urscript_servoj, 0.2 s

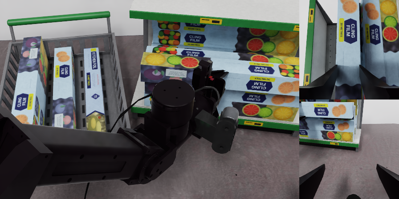R joints -3 5 0 -9 -2 0, 240 -314 111, 97 -4 -26, -4 -100 -1, 92. L joints -49 127 83 42 -5 90, 435 -160 178, 73 -69 -5, -4 2 -100, 37. Camera -48 18 617, 71 -6 -70, -8 -100 0
servoj([-0.0581, 0.0924, 0.0064, -0.1547, -0.0266, 0.0041]) # right
rq_move(0) # right
servoj([-0.8539, 2.2099, 1.4413, 0.7306, -0.0944, 1.5735]) # left
rq_move(153) # left

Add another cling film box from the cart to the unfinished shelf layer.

servoj([-0.8251, 2.2715, 1.5394, 0.7005, -0.0497, 1.5816]) # left
rq_move(255) # left
